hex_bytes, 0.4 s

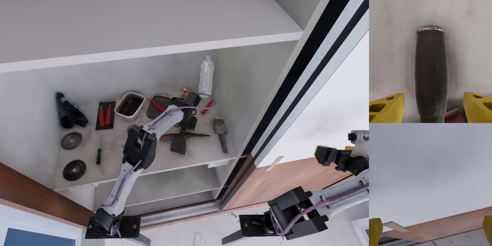R 512 596 306, -2 54 84, 100 4 -1, 94. L 14 854 580, 5 94 34, 95 6 -30, 55. Camera 906, 1 82 57, 100 -1 0

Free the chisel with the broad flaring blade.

80080080080080080000080480689B8008008006A3
